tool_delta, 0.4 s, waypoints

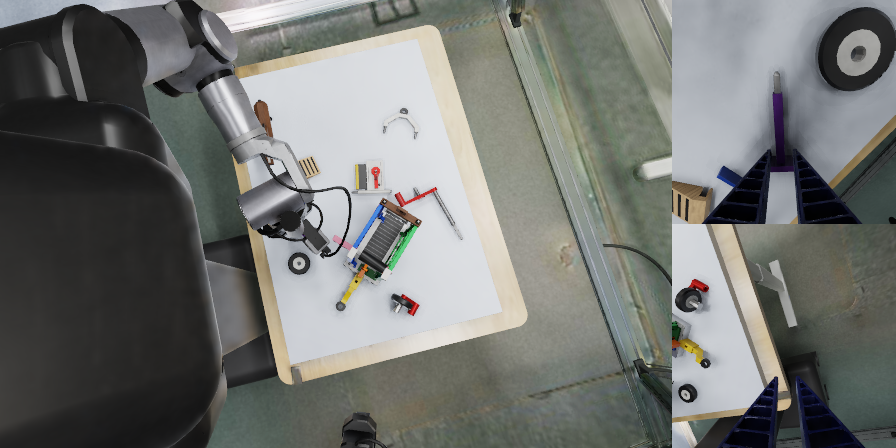R 47 843 -238, 20 96 20, -5 22 -97, 20. L -108 981 172, 0 100 -1, -71 -1 -70, 23. Camera 995, 0 99 17, 100 0 0

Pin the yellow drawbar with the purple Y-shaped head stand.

R500500500500500500499 L505499499500500500501
